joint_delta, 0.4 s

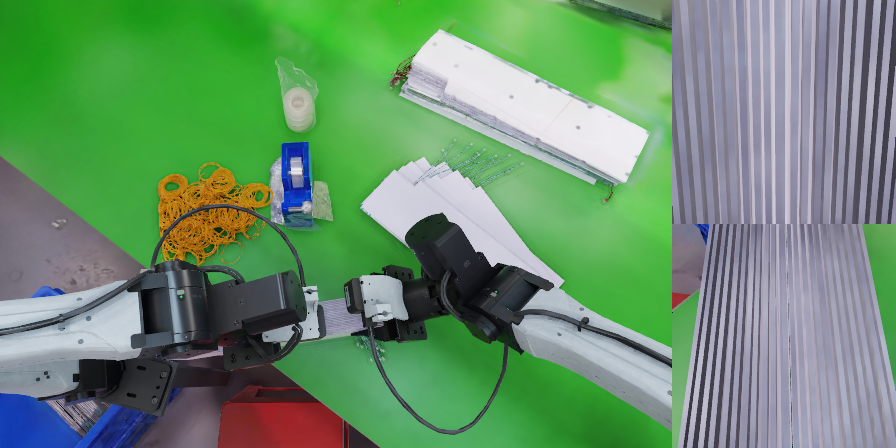R joints 56 112 70 -13 -40 -43, 165 36 77, -30 72 -63, 93 37 -1, 47. L joints -64 79 51 -49 1 4, 116 156 80, 8 -21 -97, -93 -38 1, 47. Camera 69 47 734, 33 8 -94, 23 -97 0

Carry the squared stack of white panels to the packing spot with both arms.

R500466605364502504455 L522480678297501526455
